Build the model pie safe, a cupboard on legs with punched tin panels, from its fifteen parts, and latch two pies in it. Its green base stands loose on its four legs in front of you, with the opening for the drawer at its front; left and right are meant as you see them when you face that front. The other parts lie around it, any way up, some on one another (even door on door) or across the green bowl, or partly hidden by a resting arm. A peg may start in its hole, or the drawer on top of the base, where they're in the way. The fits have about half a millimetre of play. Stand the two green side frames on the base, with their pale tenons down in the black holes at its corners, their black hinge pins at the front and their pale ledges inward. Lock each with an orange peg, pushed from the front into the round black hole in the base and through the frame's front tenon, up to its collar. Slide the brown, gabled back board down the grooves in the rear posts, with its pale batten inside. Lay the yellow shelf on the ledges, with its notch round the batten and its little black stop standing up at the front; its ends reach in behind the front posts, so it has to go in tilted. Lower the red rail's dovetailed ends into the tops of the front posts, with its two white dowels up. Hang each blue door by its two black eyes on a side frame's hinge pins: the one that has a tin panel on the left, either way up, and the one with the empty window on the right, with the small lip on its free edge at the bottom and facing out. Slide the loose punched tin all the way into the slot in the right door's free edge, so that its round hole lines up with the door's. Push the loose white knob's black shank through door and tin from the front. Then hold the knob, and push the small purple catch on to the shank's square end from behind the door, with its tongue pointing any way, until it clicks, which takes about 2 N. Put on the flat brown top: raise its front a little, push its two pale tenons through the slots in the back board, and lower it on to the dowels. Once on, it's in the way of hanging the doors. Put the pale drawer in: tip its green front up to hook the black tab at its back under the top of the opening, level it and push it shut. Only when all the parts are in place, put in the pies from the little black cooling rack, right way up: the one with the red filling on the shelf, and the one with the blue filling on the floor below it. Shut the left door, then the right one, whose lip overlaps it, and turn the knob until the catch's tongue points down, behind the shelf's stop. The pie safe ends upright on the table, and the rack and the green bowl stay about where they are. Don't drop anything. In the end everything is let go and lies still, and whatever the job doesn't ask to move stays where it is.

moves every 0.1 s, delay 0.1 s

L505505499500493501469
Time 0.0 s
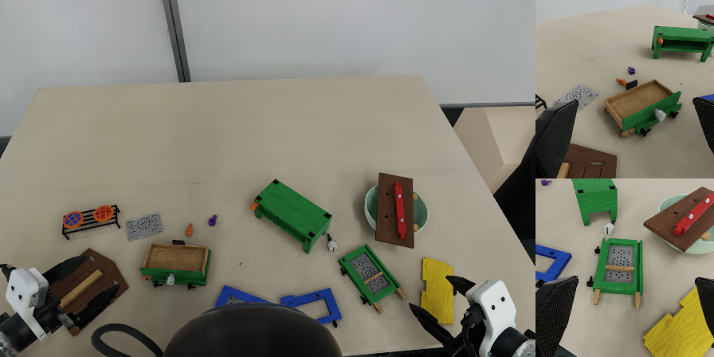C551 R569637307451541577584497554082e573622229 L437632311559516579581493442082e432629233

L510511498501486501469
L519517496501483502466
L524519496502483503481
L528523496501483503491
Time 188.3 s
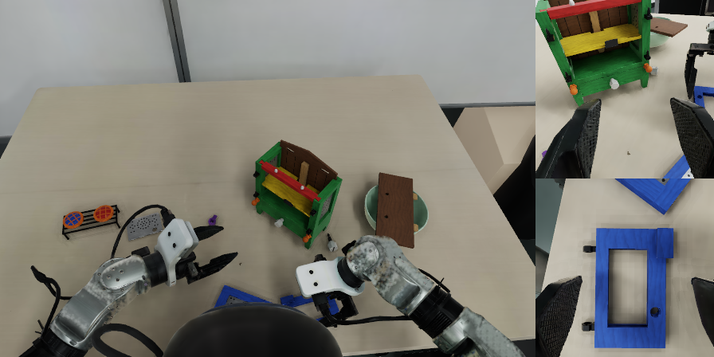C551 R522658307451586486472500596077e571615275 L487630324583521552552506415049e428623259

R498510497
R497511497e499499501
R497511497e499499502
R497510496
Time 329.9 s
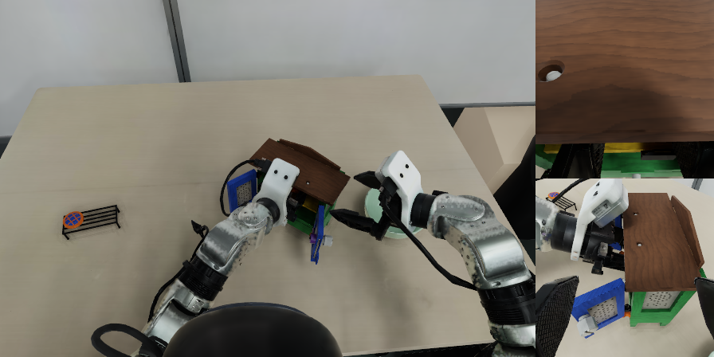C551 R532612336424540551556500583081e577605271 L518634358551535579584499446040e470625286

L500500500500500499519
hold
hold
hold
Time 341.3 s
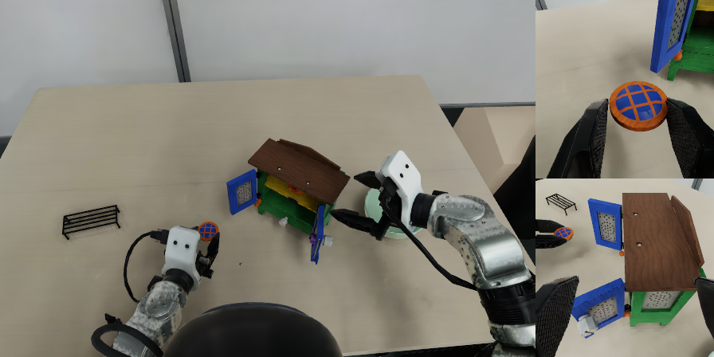C551 R532612336424540551556500583081e577605271 L477642336526525593596500473039e450643254

L533503502499508499490
L541502504499510499490
L527503502498506499490
L527505503498507499490
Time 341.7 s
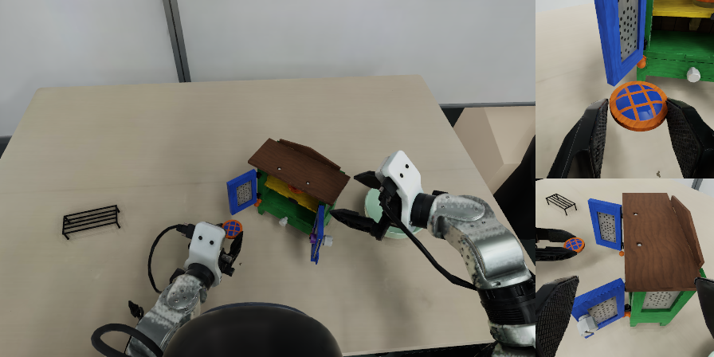C551 R532612336424540551556500583081e577605271 L488642338535524590593501464039e453643258

L532504505499509499490
L537503507499510499490
L527503504499507499490
L522504505499505498490
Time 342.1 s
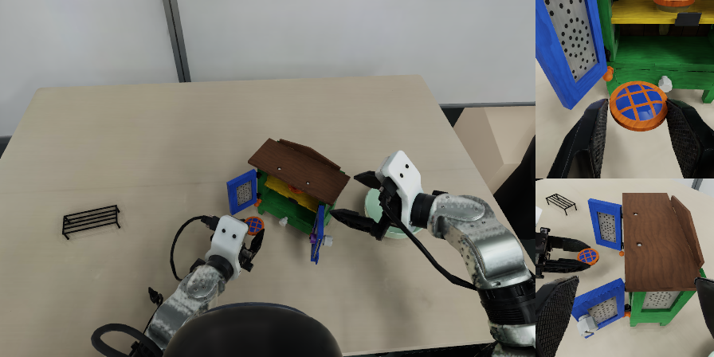C551 R532612336424540551556500583081e577605271 L498643340544525586589501454039e456642264

L520502506499504498490
L518501508499504498490
L515501506499503498490
L513501505499503498490
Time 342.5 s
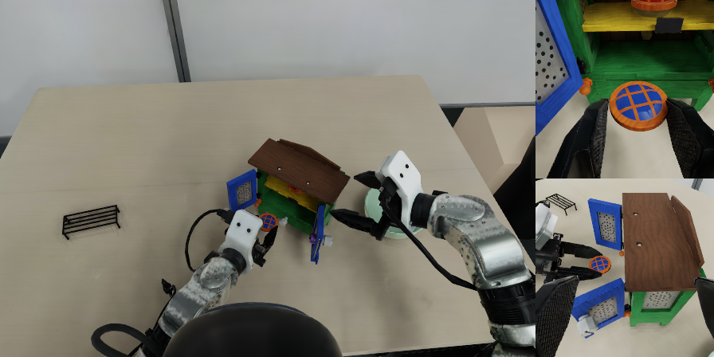C551 R532612336424540551556500583081e577605271 L504643343548526584586501450039e459641267

L512501504499502498490
L510500503500502498490
L510499503
L510498503500502498490
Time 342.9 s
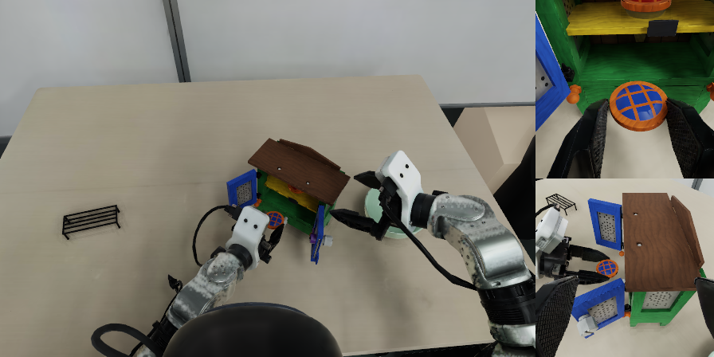C551 R532612336424540551556500583081e577605271 L507644345550526582585501448039e460640270

L510498503
L507499501
L506499500
L504498499
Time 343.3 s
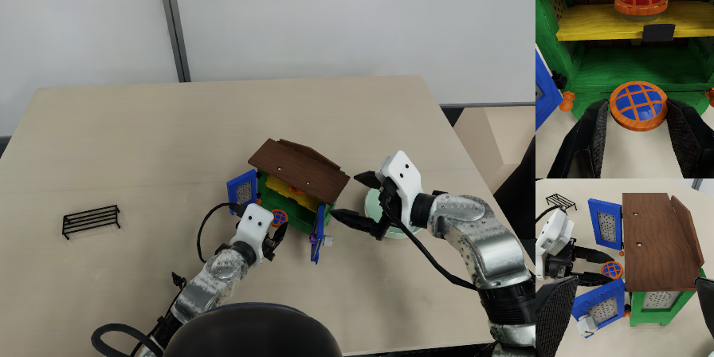C551 R532612336424540551556500583081e577605271 L509644346551527582585501447039e461639271

L504498499
L504497499
L504497499
L502498500
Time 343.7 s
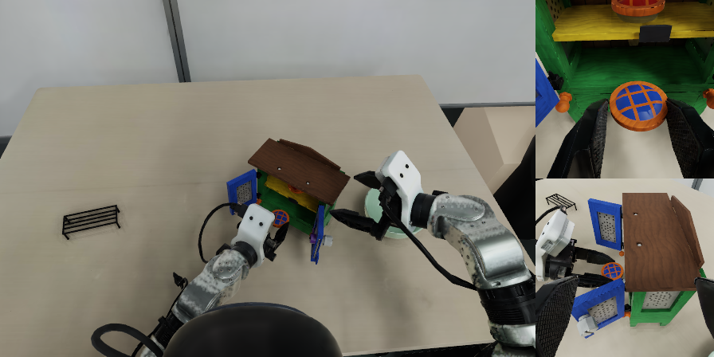C551 R532612336424540551556500583081e577605271 L509644346552526581584500446039e462639271

hold
hold
hold
hold
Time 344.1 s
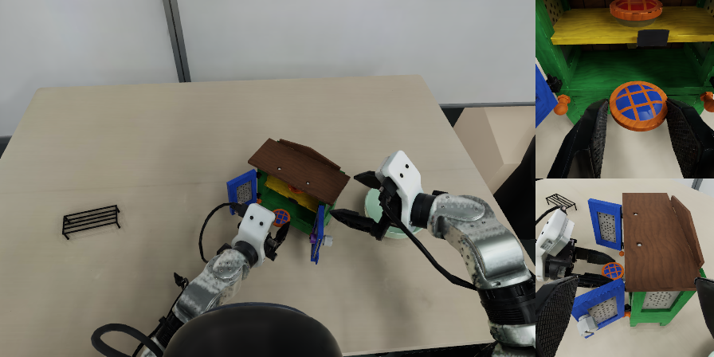C551 R532612336424540551556500583081e577605271 L510644346552525582584500446039e462639271

hold
L502500503
L504500506499500501490
L506500508
L505501508
L505502508
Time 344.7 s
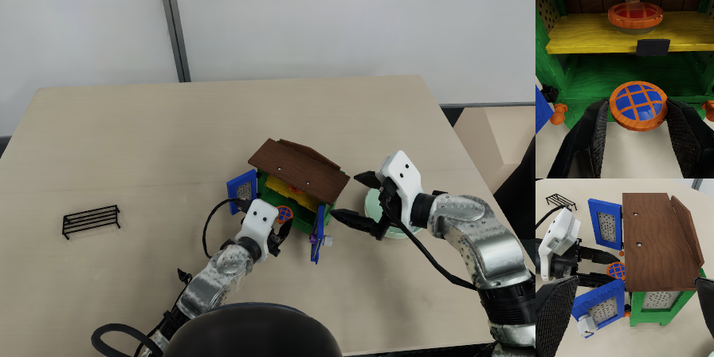C551 R532612336424540551556500583081e577605271 L511643348552526581584499446039e463638273

L505501509
L505500509
L505500509
L505500508
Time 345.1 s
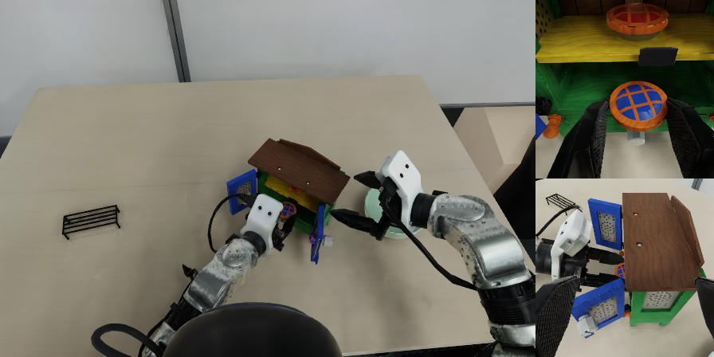C551 R532612336424540551556500583081e577605271 L513644351552527581584499446039e465636275

L505501508
L505500509
L506500509
L505500509
